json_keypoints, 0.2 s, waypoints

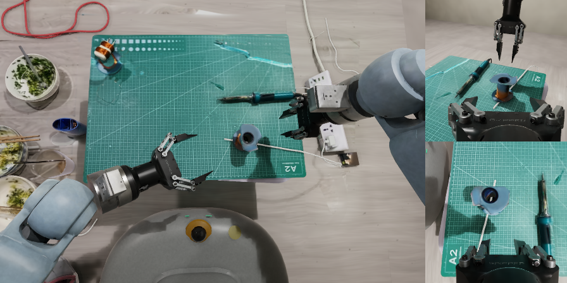R 416 -219 381, -1 22 -97, 100 6 0, 41. L 343 -15 418, 35 -81 -46, -92 -39 0, 90. Camera 293 7 989, 13 -7 -99, -1 -100 7
{"right": {"points": [417.3, -245.4, 497.6, 384.9, -220.6, 380.7, 446.1, -216.8, 380.6]}, "left": {"points": [300.8, 82.8, 473.5, 292.3, -36.5, 417.7, 393.4, 6.9, 417.9]}}

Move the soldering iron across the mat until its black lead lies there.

{"right": {"points": [463.0, -268.9, 497.4, 423.7, -237.2, 382.6, 496.3, -232.1, 382.3]}, "left": {"points": [268.5, 145.4, 486.2, 269.2, 26.3, 429.3, 366.2, 77.4, 429.2]}}
